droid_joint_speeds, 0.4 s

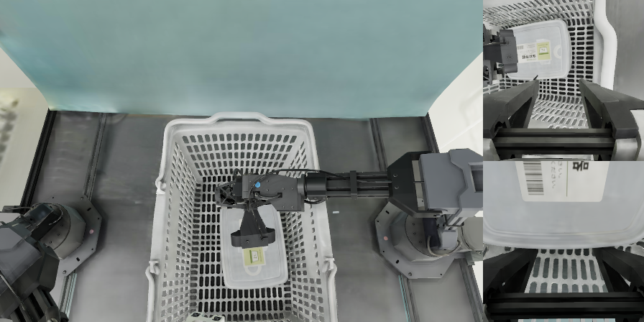R joints -6 22 -1 -13 67 -97, 88 -17 86, 21 2 -98, -11 99 -1, 55. L joints -38 28 -52 33 104 -24, -214 15 326, 36 -40 -84, -92 -3 -38, 41. Camera -142 8 840, 40 -2 -92, 0 -100 2

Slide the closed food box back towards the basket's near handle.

[0.03, 0.00, 0.00, 0.01, 0.02, 0.01, 0.14, -0.16, 0.50, -0.89, 0.18, 0.34, 0.20, 0.35]
